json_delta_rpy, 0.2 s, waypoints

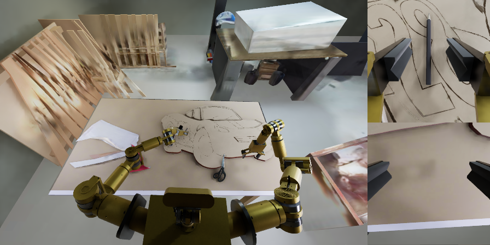R 425 -476 114, -2 -3 -100, -1 -100 3, 91. L 705 38 49, 55 -32 -77, -50 -87 1, 46. Camera -126 6 1245, 62 3 -79, 4 -100 -1

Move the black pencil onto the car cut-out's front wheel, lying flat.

{"left": {"position": {"x": -0.5, "y": -0.3, "z": -1.3}, "rotation": {"roll": 0.4, "pitch": 0.1, "yaw": -0.5}, "grip": 0.49}}
